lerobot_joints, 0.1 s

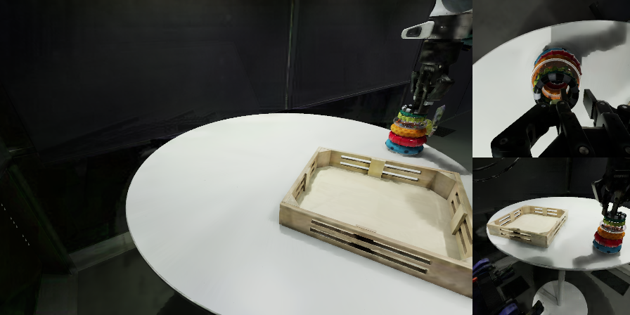R joints -10 10 -8 -117 1 127 -68, 552 -173 139, 0 0 -100, -78 62 0, 27. Camera 281 573 350, 76 -43 -48, -51 -86 -5
{"j1.pos": -9.7, "j2.pos": 9.6, "j3.pos": -8.0, "j4.pos": -117.4, "j5.pos": 1.0, "j6.pos": 127.3, "j7.pos": -68.3, "grip.pos": 31}

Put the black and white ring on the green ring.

{"j1.pos": -9.7, "j2.pos": 8.8, "j3.pos": -8.1, "j4.pos": -117.1, "j5.pos": 0.8, "j6.pos": 126.1, "j7.pos": -68.2, "grip.pos": 30}
